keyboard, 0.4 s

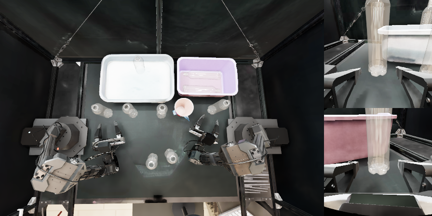R 274 808 90, 43 6 90, 90 0 -43, 66. L -259 808 60, -20 6 98, 98 1 20, 66. Camera 857, 3 98 18, 100 -3 0

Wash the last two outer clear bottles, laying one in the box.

R> d17 f3 w36 z2 L> a8 f2 w40
